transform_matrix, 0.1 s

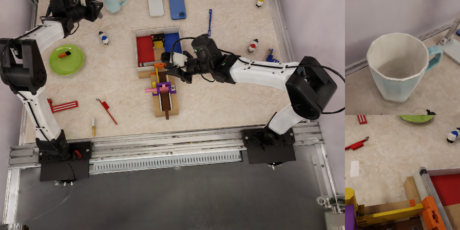R 255 -22 137, 20 84 -50, 98 -18 10, 18. L 591 251 122, 74 -50 -45, -52 -85 9, 41. Camera -143 -11 912, 28 -2 -96, -8 -100 0
right matrix: 0.005 0.979 0.203 0.255 0.515 -0.176 0.839 -0.022 0.857 0.100 -0.505 0.137; gripper: 0.018
left matrix: 0.430 -0.519 0.739 0.591 -0.171 -0.850 -0.498 0.251 0.886 0.088 -0.455 0.122; gripper: 0.041

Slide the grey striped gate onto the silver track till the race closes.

right matrix: -0.086 0.949 0.304 0.276 0.520 -0.217 0.826 -0.011 0.850 0.230 -0.474 0.144; gripper: 0.017
left matrix: 0.335 -0.408 0.849 0.579 0.013 -0.899 -0.437 0.232 0.942 0.157 -0.296 0.169; gripper: 0.030
